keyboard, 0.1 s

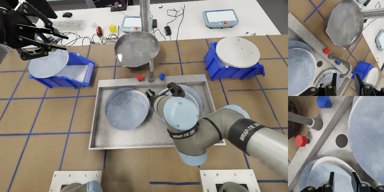R 12 535 214, -21 86 47, 59 49 -64, 31. L -258 231 288, 50 75 44, 49 -66 56, 30. Camera 687, -5 91 41, 100 6 0

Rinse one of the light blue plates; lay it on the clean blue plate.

R> a11 f4 s22 i1 e1 j2 x1
